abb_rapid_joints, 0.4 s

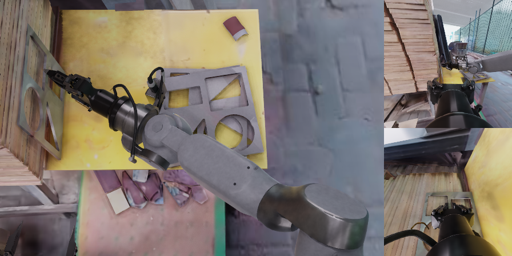R joints -17 84 -47 50 131 -7 -19, 625 242 105, 55 83 -10, -1 -11 -99, 14. L joints 127 -70 -31 -134 -11 -7 -6, 297 210 174, 95 -13 -28, -14 -99 -2, 88. Camera 134 -30 1069, 35 -2 -94, -4 -100 0
T_ROB_R: MoveAbsJ [-17.0,83.9,-46.9,49.5,131.4,-7.4,-18.9], vmax, fine, tool0;
T_ROB_R: g_MoveTo 13.8;
T_ROB_L: MoveAbsJ [126.7,-69.7,-30.8,-133.9,-11.0,-7.0,-5.9], vmax, fine, tool0;
T_ROB_L: g_MoveTo 87.8;

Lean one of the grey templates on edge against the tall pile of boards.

T_ROB_R: MoveAbsJ [-17.0,83.9,-46.9,49.6,131.4,-7.2,-18.9], vmax, fine, tool0;
T_ROB_R: g_MoveTo 35.0;
